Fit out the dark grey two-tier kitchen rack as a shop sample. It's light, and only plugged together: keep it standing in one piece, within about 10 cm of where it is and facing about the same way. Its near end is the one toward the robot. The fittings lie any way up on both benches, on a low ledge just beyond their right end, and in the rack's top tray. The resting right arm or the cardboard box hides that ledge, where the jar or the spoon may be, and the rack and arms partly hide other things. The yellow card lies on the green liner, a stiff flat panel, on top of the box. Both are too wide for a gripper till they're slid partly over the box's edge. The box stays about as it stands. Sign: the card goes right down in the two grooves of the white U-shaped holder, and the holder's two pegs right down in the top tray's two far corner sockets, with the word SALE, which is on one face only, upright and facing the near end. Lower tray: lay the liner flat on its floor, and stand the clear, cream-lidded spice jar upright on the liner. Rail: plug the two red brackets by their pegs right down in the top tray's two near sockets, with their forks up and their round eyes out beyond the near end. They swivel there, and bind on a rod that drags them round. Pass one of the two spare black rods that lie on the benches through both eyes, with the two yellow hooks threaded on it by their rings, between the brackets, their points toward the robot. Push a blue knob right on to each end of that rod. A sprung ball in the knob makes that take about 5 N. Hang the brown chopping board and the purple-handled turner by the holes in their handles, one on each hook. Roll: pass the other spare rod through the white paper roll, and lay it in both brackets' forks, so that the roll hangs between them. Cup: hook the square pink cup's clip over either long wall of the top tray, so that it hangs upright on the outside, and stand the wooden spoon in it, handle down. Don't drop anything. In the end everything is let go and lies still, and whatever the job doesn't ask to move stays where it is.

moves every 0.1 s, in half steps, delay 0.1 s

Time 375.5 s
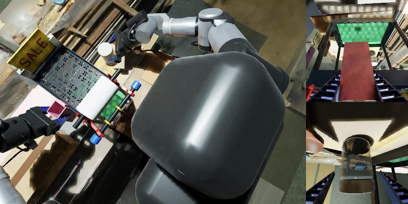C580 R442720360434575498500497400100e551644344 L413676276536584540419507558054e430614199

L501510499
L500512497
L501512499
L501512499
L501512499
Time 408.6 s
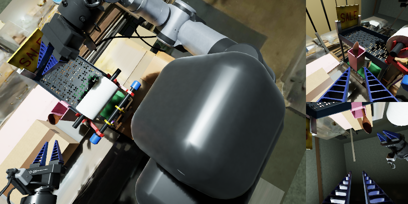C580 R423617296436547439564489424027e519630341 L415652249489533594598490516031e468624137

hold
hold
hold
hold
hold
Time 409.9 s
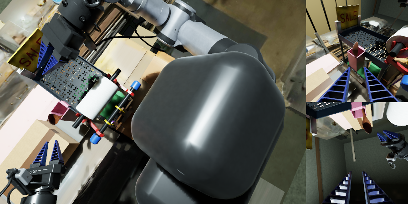C580 R423617296436547439564489424027e519630341 L415652249489533594598490516031e468624137

done
